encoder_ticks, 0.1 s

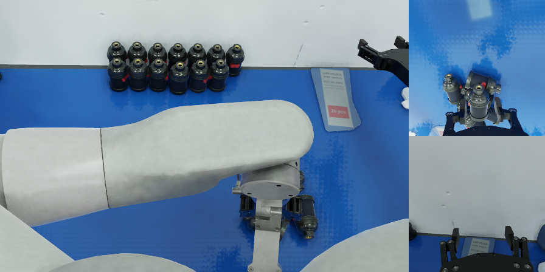R joints -1 9 1 -102 8 28 7, 563 -230 178, 95 13 -28, 14 -99 -1, 71. L joints -55 37 86 -123 43 -16 -74, 264 18 102, 13 -25 -96, 19 95 -23, 44. Camera 5 209 718, 55 -13 -83, -8 -99 11
2037,2152,2057,882,2143,2363,2129,71,1423,2466,3024,653,2534,1870,1206,44

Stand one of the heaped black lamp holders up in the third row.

2037,2152,2057,882,2143,2363,2129,71,1384,2409,3118,698,2562,1927,1221,43
